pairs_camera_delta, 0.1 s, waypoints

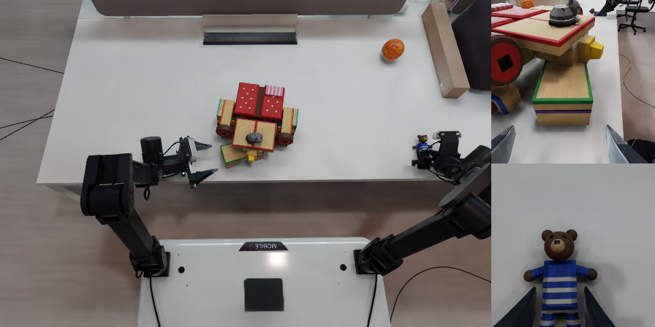R 596 -35 976, -3 -40 92, 100 -2 2, 44. L -110 -16 935, 93 -16 34, 28 89 -35, 82. Camera 907, 1 -36 -93

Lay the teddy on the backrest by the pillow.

R: position x=+0 y=-2 z=+1 rotation rx=+0.3 ry=+0.2 rz=-0.1 grip=-1 | L: position x=+0 y=+1 z=+1 rotation rx=+0.2 ry=-0.4 rz=+0.0 grip=+1
